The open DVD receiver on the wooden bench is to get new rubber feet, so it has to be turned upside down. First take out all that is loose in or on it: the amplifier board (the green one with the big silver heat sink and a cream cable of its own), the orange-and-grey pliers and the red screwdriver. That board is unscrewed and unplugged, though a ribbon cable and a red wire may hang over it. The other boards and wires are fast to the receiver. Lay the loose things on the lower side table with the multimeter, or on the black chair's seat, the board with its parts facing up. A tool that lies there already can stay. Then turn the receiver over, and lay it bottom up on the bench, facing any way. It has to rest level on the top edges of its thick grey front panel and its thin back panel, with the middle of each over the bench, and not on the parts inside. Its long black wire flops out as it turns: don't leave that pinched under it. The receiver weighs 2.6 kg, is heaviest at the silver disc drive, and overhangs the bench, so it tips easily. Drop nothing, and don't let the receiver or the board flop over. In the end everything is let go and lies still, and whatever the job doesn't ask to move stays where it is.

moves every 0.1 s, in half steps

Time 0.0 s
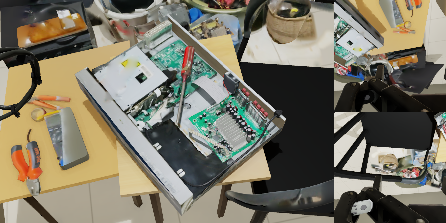C558 R602619343501586552400499503089e584580192 L418623341500588547400500499089e433580192

R487512504499498499500 L511508509
R477524508496494499500 L524518519497502500500
R443556519492486497495 L553540546492502500500
R416582531489480497495 L582560571487504501500
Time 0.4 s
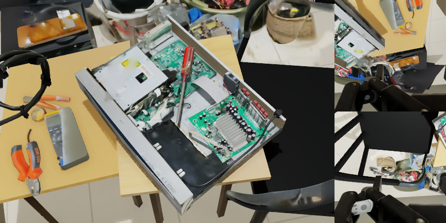C558 R599623344500587549400500500086e585578193 L421626343500589546400499501089e433577195

R392604540486474497492 L606578593483504500493
R380616546484474498500 L617588607480504500493
R376620547484474498494 L619590613479504498492
R377622549483474497500 L619586618479502498500
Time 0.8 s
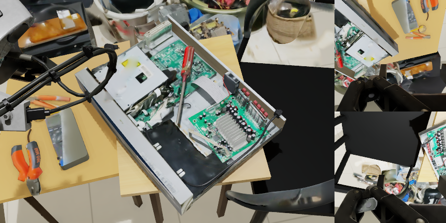C558 R582640349496591542401503485078e590570203 L437639355500592539400498504080e432564212

R377622549482474498492 L619584621479502498494
R377622549482474498500 L621584623477502497500
R376622550482474498494 L624586623477502497493
R376620553480474497500 L625586624477502497500
